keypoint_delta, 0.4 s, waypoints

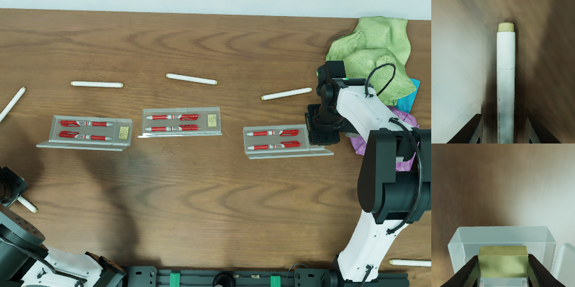R 278 907 328, 0 100 -2, 6 -2 -100, 33. L -485 911 173, -20 97 16, 61 -1 80, 32. Camera 930, 2 95 32, 100 -2 0

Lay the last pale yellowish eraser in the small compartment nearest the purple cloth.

R500501500502500469498502535 L501502500497500494503500502
